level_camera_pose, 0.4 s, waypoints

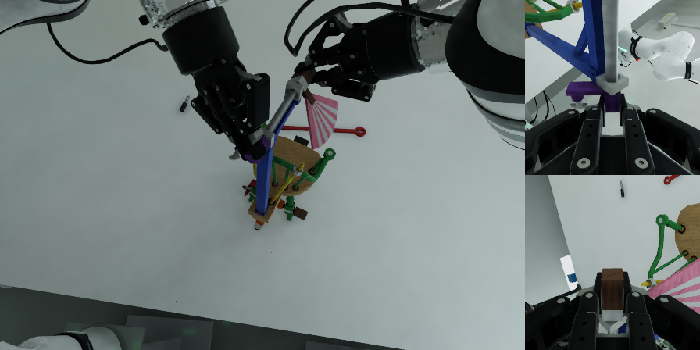R 72 324 342, -68 65 34, 57 76 -31, 21. L -12 319 199, 39 72 -58, 66 -66 -36, 19. Camera 756, 1 89 45, 100 -1 0
R518581335432565534557576469021 L497580300539572442566434464019

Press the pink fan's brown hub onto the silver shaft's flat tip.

R518581335431564533557577470000 L497580300540572443566435464034
